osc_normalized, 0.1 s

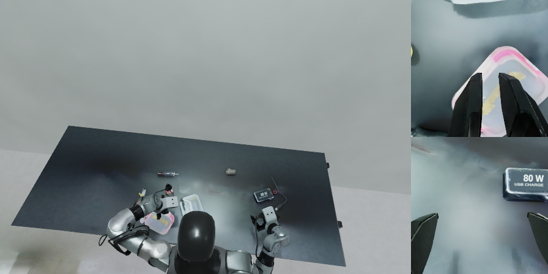R 238 -275 107, 72 32 -62, 40 -92 -2, 82. L 232 178 69, 7 -28 -96, -97 -26 0, 15. Camera -98 -9 1217, 57 2 -82, 7 -100 2

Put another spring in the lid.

[0.000, 0.000, 0.000, 0.000, 0.000, 0.000, -1.00, 0.013, -0.070, 0.008, 0.009, 0.001, -0.037, 0.66]
